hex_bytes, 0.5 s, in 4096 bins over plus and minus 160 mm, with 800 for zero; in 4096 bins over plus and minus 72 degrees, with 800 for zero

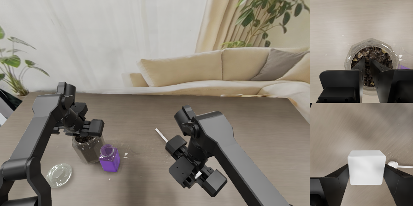R 120 526 223, 0 100 0, -64 0 77, 54. L -273 553 388, 2 96 29, 100 0 -7, 9. Camera 686, 1 70 72, 100 -2 0

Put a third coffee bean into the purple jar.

800800800800800800DAA8158117E57F7814803FFF
